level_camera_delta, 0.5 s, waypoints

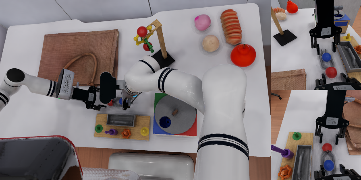R -224 783 182, -42 91 0, -2 0 100, 44. L -313 794 184, 67 74 -7, -11 1 -99, 42. Camera 831, -21 94 26, 98 22 0

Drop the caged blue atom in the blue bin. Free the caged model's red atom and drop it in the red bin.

R487524497500500500502 L521518496499501499501
